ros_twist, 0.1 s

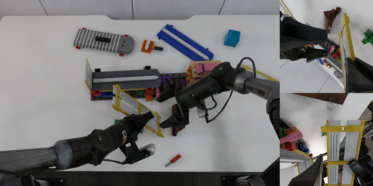R 234 -68 143, -24 75 -62, -94 -2 34, 99. L 201 6 157, 48 -45 -75, -26 75 -61, 6. Camera 11 5 845, 38 0 -92, -2 -100 -1

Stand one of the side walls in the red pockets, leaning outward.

right_twist: {linear: {x: -0.020, y: -0.062, z: 0.022}, angular: {x: -0.22, y: -0.54, z: 0.35}}
right_gripper: {position: 0.099}
left_twist: {linear: {x: 0.039, y: 0.009, z: 0.054}, angular: {x: -0.07, y: 0.27, z: 0.60}}
left_gripper: {position: 0.000}
